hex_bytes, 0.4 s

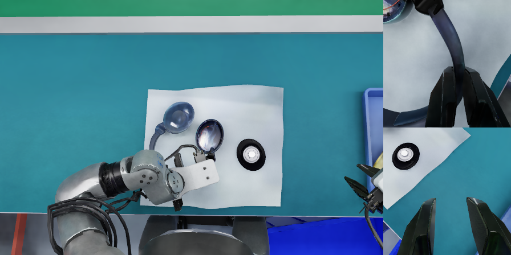R 308 670 -13, -46 71 53, 75 1 66, 29. L -29 779 -28, 25 97 4, 29 -4 -96, 8. Camera 829, -2 99 12, 100 2 0

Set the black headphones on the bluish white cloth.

800800800800800800A337CA7EF8F08177F8804FFF
